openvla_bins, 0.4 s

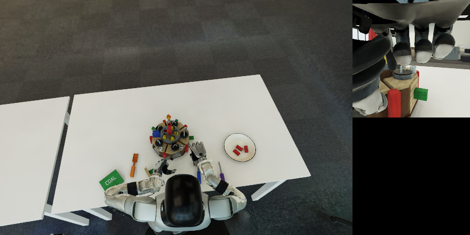R 78 176 1093, -26 13 96, 24 97 -7, 39, tips -14 -71 137, -15 -123 135, 2 -82 86, 16 -84 82, 28 -86 76. L -17 250 1055, 88 2 48, -28 -79 54, 50, tips 13 66 138, 10 129 135, 17 82 84, 30 83 78, 44 87 71. Camera 1121, -2 -56 -83

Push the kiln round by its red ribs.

110 122 153 146 134 118 120 128 128 128 128 128 128 128 128 128 128 128 128 128 128 128 130 128 128 129 128 129 178 128 128 128 128 128 128 128 128 128 128 128 128 128 128 128
